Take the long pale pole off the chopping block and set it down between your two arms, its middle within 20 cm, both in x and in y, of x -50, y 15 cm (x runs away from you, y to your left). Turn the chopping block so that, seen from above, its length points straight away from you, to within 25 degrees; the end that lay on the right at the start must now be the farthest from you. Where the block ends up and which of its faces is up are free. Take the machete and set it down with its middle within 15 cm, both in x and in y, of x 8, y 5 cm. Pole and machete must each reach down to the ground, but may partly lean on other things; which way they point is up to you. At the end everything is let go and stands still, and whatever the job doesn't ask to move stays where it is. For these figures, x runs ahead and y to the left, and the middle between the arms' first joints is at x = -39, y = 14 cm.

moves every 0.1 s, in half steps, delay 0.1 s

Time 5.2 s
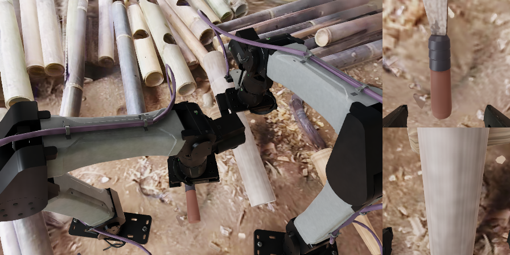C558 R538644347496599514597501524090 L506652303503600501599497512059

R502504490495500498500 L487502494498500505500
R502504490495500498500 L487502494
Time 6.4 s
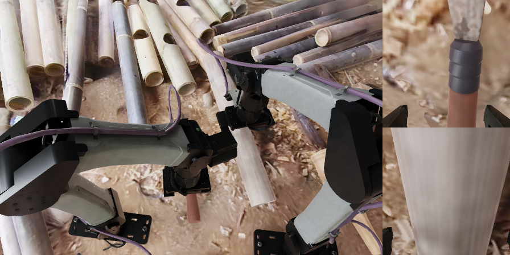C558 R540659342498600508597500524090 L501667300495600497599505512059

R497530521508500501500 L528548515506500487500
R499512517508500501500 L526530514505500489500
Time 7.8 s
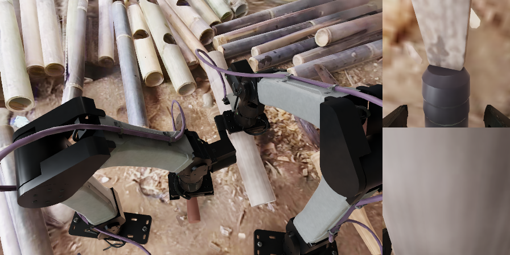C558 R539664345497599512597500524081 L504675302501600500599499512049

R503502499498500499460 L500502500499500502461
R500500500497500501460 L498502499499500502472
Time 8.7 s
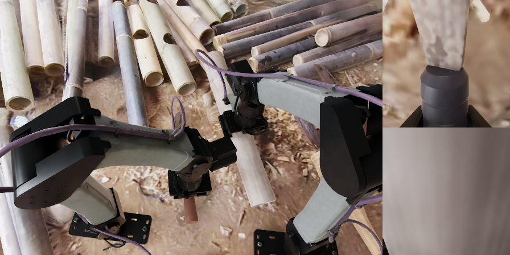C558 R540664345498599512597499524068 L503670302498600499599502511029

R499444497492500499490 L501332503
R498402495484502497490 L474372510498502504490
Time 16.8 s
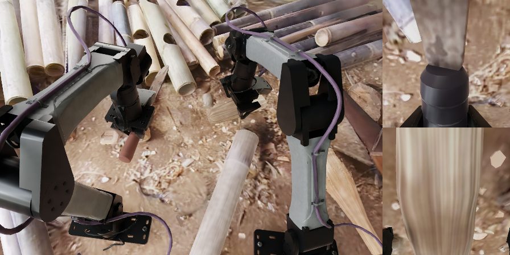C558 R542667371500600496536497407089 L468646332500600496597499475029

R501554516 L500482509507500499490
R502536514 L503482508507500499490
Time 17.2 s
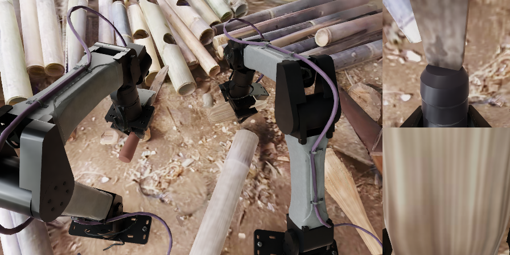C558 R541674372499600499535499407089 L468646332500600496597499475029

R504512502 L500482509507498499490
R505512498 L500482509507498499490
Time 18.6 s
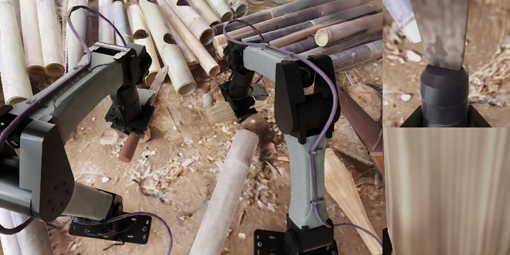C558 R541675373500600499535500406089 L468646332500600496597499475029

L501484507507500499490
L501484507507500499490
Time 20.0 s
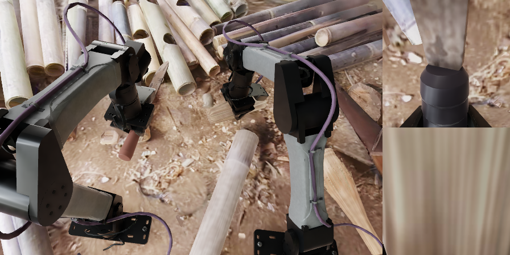C558 R542676373500600499535499406058 L469644332501600499597499475029

R501500498499498502460
R501500498499498502460
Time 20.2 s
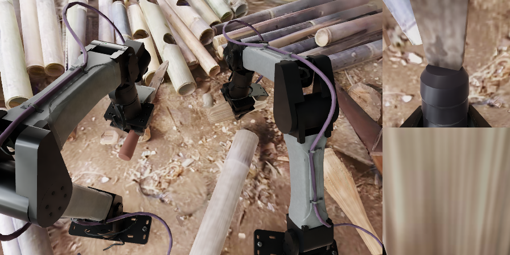C558 R542676373500600499535499406058 L469644332501600499597499475029

R501466498
R501434498
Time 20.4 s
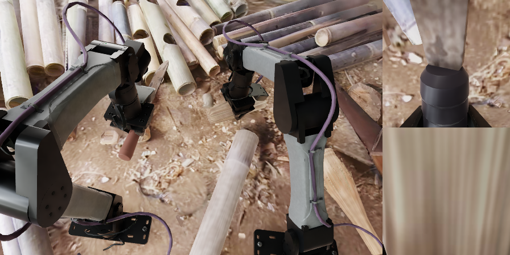C558 R542676373501600499535499406058 L468644332501600499597499475029

R501386498
R500346500
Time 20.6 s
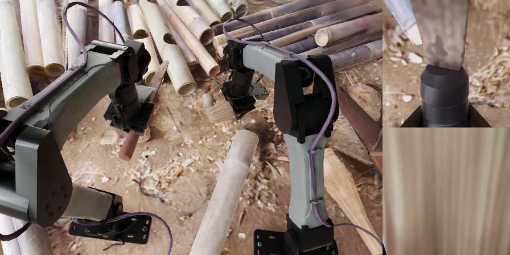C558 R542673373501600498535497406058 L468644333501600499597499475029

R511352496502484501490
R525370487500468500490
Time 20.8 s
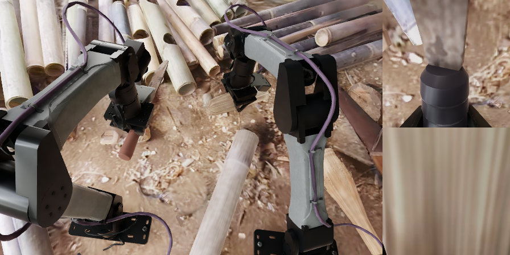C558 R541664375500600499536499407058 L468644333501600499597499475029

R551412479496436500490
R567436482497408501490
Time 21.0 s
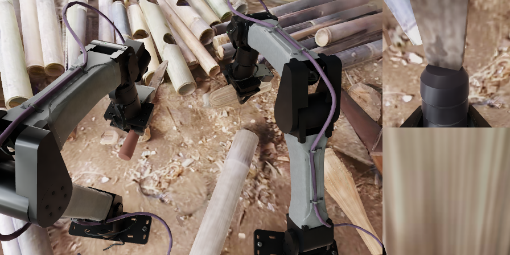C558 R543657376501600499542499409058 L468644333500600499597499475029

R578452492501384503490
R579454501505370504490
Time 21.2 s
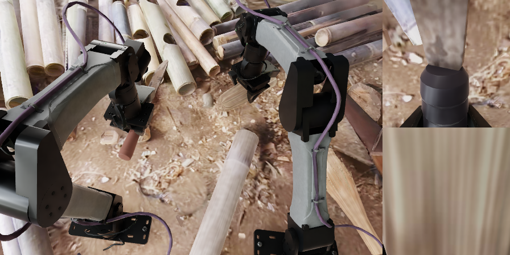C558 R549656375501600495559496420058 L468644333500600499597499475029

R568472505506370505490
R559492505509374504490
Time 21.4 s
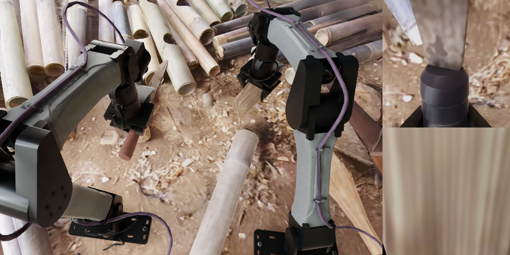C558 R556656375501600494579496439058 L468644333500600499597499475029

R540538505509400504490
R525574509511424505490
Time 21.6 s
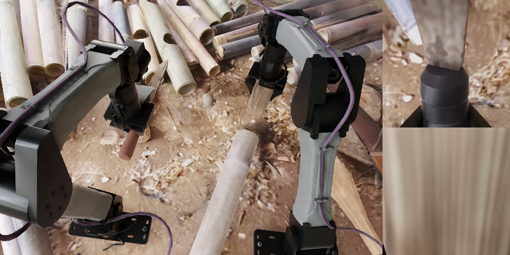C558 R561659374501600492593496463058 L468644333500600499597499475029

R507568519517452506490
R499552532522470505490
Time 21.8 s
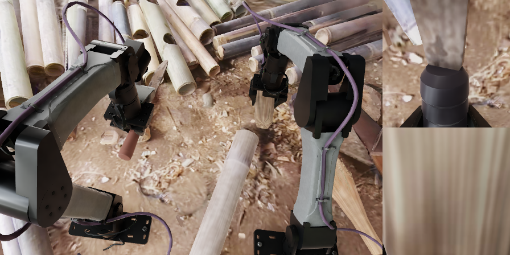C558 R564668371501599489598496479058 L468644333500600499597499476029

R496526538523482504490
R495514535520490505490
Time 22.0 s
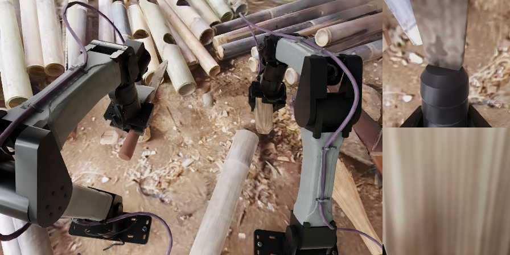C558 R564673371501600491599498486058 L468644333500600499597499476029

R495508526514494502490 L509500504
R496506518510496502490 L515500507
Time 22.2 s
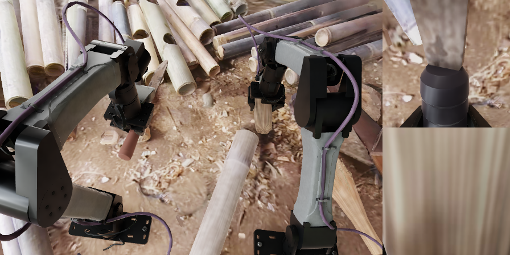C558 R564675373501600494599498487058 L468644333501600499597499476029

R495502515509496504528 L550502520500502500490
R495500511507496503528 L580504532
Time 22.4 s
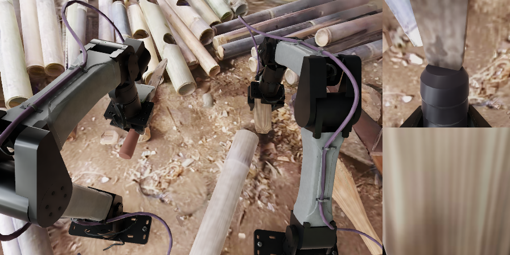C558 R564675374501600496599498487059 L469643334500600500597500476029

R495488502505496502525 L618508545496504498490
R494478493505496504500 L634508552
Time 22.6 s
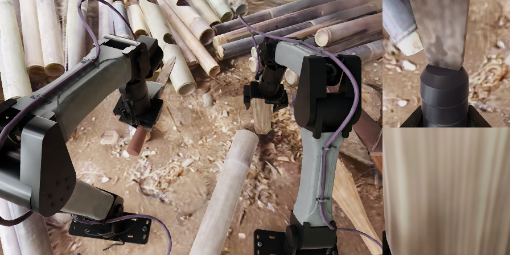C558 R564675374501600497599498488084 L476643336500600500596500473029

R495436487505496504500 L644508556498498499490
R496390485505496504500 L646508555
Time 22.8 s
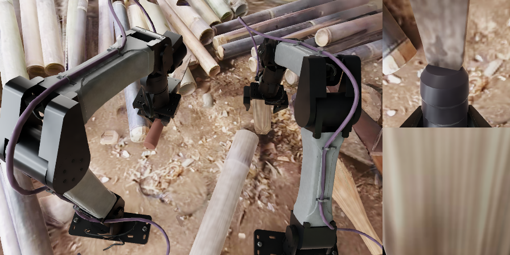C558 R564676373501600496599498488085 L487643341500600500596500471029

R499348484509496504500 L644508550498496499490
R501320487514496504500 L640510544496496500490
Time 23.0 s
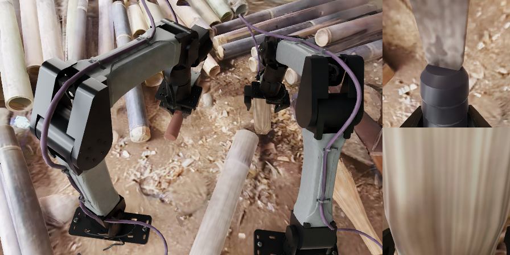C558 R564671372501600495599498488085 L500643348501600502595500470029

R518316460522498501500 L632526538493496501490
R534322430527498499500 L625542535491498505490
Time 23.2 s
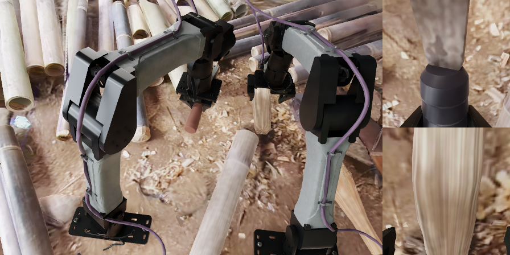C558 R564658373501600500599499488085 L512643353502600503595499470029

R553330399532498497505 L598586522489498506490
R563334390540496494505 L572618511489498506490
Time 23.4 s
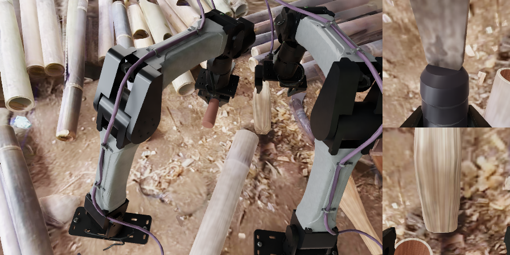C558 R568645368502600507599499487086 L523646358503600504595498470029

R565342391545496494500 L535640496490498507490
R563348395547494493500 L519642493494498504490
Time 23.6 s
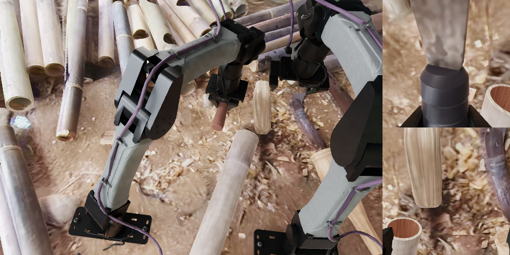C558 R573632359504599517599499486089 L529654359501600501595499470029

R561362400547492493500 L510622492
R556374400545492492500 L510600493
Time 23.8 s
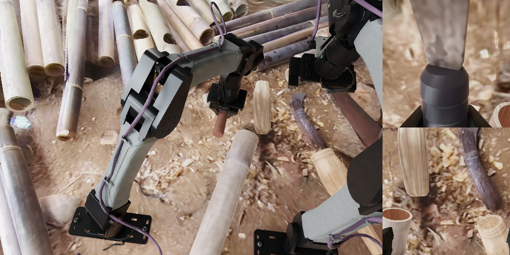C558 R580619350507595529599498484089 L529664359500600500596500471029

R541404420537490495500 L513572495
R523428440530486496500 L510554493
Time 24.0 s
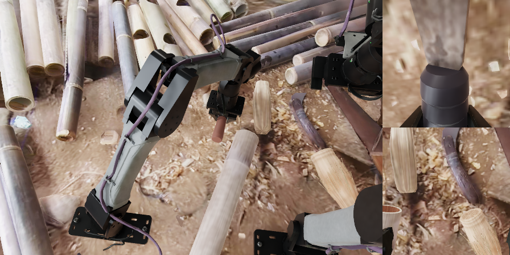C558 R587609341511591539598496481089 L529670359500600500596500472029

R502460472520484500500 L506546487
R489482491512484503500 L501544483495502502490
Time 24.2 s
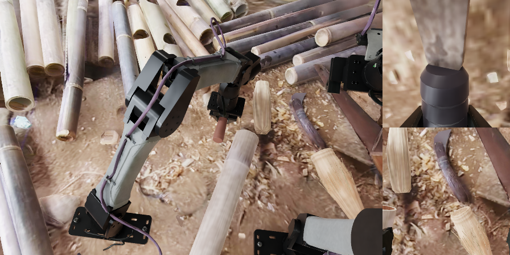C558 R590604336512588545598496481089 L530672361502600502596499472029

R484490501509486504500 L497540479494502504524
R485490504509490504500 L495534478491502505524
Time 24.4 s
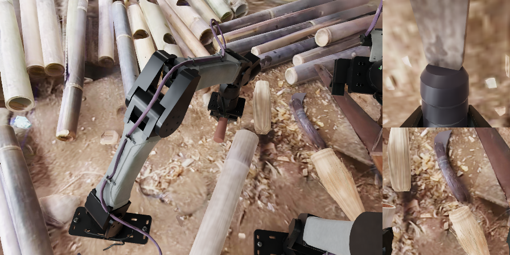C558 R590603335511588546599496483089 L531673361502600503596498472030

R487490505510492502500 L494514480491502505522
R487490505510492502500 L490498478490502507500
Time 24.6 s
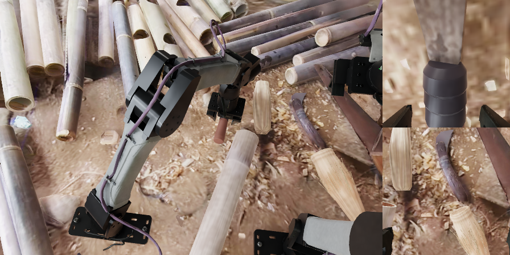C558 R590603335511588546599496484089 L531673361503600503596498472052

R487490505510492502500 L489454480490502507500
R487488505510492502500 L488416483491502505500
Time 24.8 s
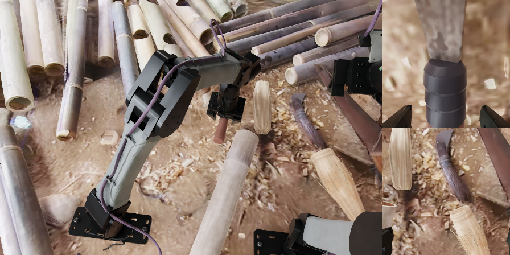C558 R590603335510588545599496485089 L531672361502600503596498472052

R487486505510494502500 L487380481491502505519
R487486505510494502500 L484360473490504507519
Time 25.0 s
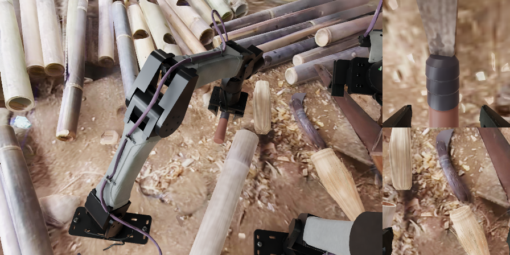C558 R590603335510588545599496485089 L532665362503600503596498472057

R489486506510494502500 L480386467490504508529
R489486506510494502500 L474424460486504511519
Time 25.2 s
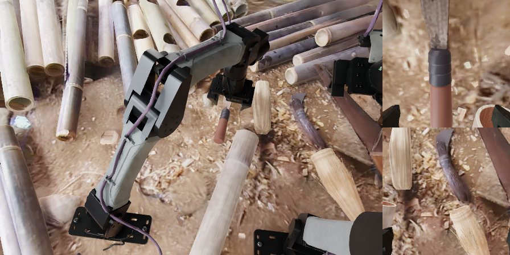C558 R590604335510589545599496485089 L534652364505600506596497472075

R489486506510494502500 L470476455483504514510
R489486506510494502500 L473506462483504514500
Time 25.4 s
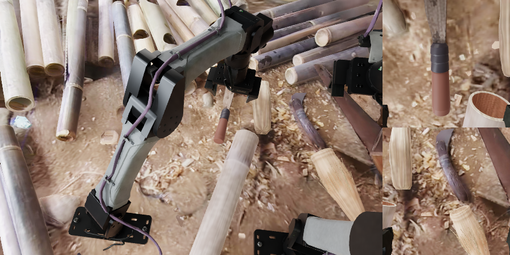C558 R590604335510589545599496485089 L533645363505600506596496472089

R489486506510494502500 L481516469486504511500
R489486506510494502500 L489516475490504508500
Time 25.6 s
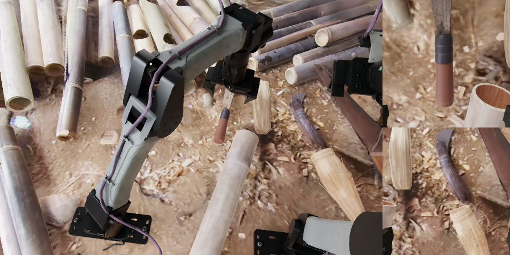C558 R590604335510589545599496485089 L531644362503600503596498472089

R489486506510494502500 L492516479490504507500
R489486506510494502500 L493516481490504507500
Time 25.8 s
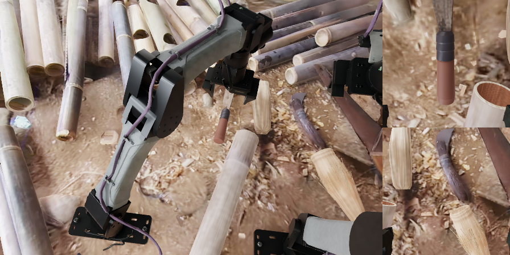C558 R590604335510589545599496485089 L531644361503600503596498472089

R490486507510494502500 L493516481491504505500
R491488505509496500500 L495516482491504505500
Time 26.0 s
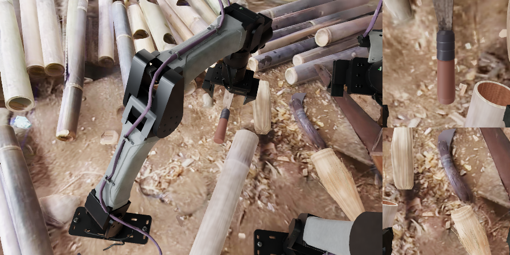C558 R589603335509588546599497486089 L531644361502600502596498472089

R496488505509496500500 L495516482491504505500
R498492505507498499500 L495516482491504505500
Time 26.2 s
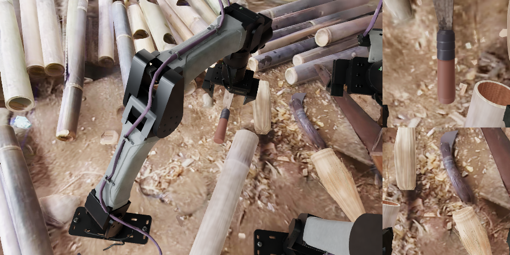C558 R589603335508588547599498486089 L531644361502600502596499472089

R500494504 L495516482491504505500
R500496504 L495516482491504505500
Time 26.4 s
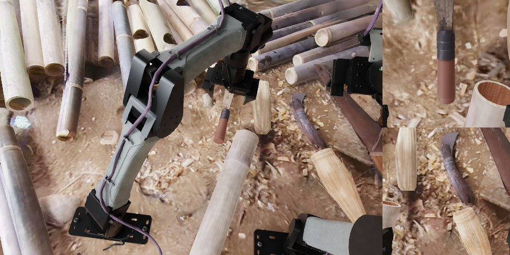C558 R588602335508588548599498487089 L531644361502600502596499472089

R500496504 L495516482491504505500
R500496504 L496516485493504506500
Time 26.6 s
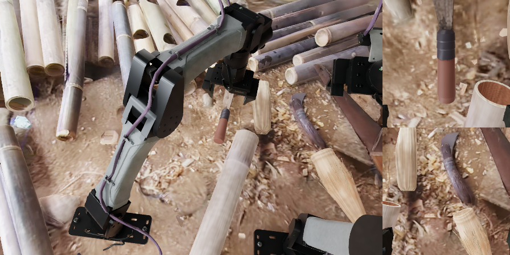C558 R588602335508587548599498487089 L531644361502600502596499472089

R500496504 L495516487494502504500
R498496504 L495514491494500504500
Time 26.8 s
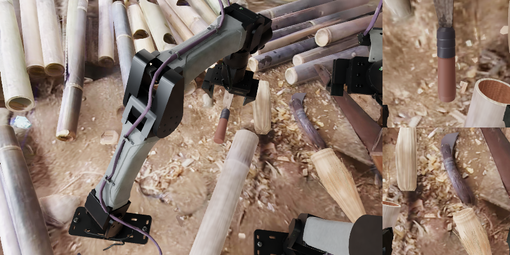C558 R588602335508587548599498487089 L530644360502600501596499471089

R498496504 L497512492
R498496504 L498510495
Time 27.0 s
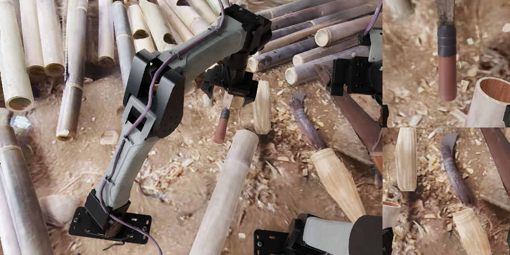C558 R588602336508587548599498487089 L530645360501600500596499471089

R501496503 L500510496
R501496503 L499510497
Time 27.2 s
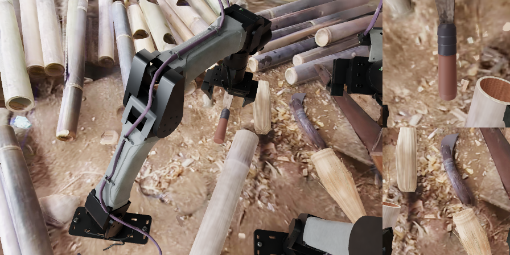C558 R588602336508587549599498487089 L530645360501600500596499471089

R501496503 L499510497
R498498504 L499510497
R498498504 L500510496
R499498502 L500510496
R501496503 L500510496
R501496503 L499510497
R501496503 L499510497
R499496502 L499510497
R499496502 L500510496
R499496502 L499510497
R499496502 L499510497
R499496502 L499510497
R501496503 L499510497
L499510497
L499508497
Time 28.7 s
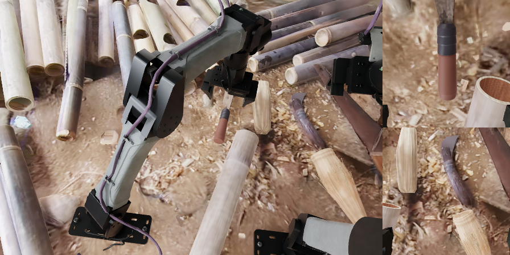C558 R588602336508587549599498487089 L530645359501600500596499471089

done
